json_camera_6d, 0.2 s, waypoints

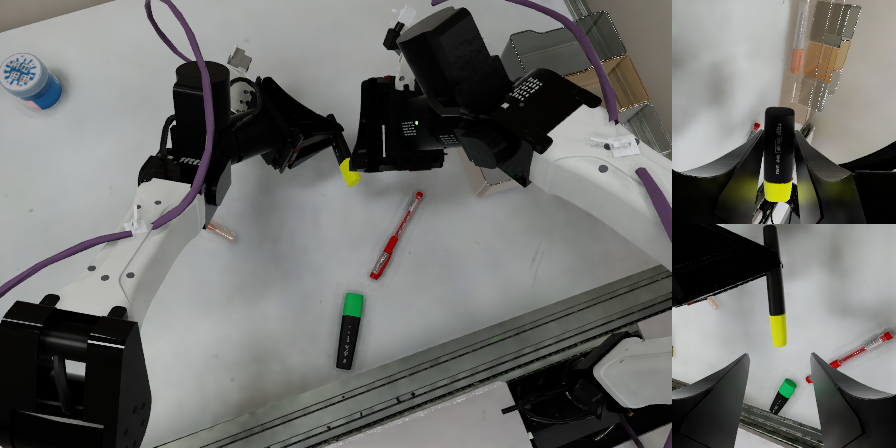R 45 -83 649, -50 -9 86, 86 -10 49, 50. L -11 -127 713, 72 -39 57, 39 -45 -80, 23. Camera 753, 0 -25 -97
{"right": {"position": [0.045, -0.083, 0.649], "rotation": [-0.040, -0.991, -0.129, 0.863, -0.099, 0.494], "gripper": 0.050}, "left": {"position": [-0.011, -0.127, 0.713], "rotation": [-0.572, -0.802, 0.174, 0.391, -0.453, -0.801], "gripper": 0.023}}

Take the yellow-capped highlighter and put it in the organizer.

{"right": {"position": [0.045, -0.080, 0.650], "rotation": [-0.053, -0.991, -0.125, 0.862, -0.109, 0.496], "gripper": 0.050}, "left": {"position": [0.002, -0.129, 0.698], "rotation": [-0.509, -0.848, 0.149, 0.339, -0.357, -0.870], "gripper": 0.000}}
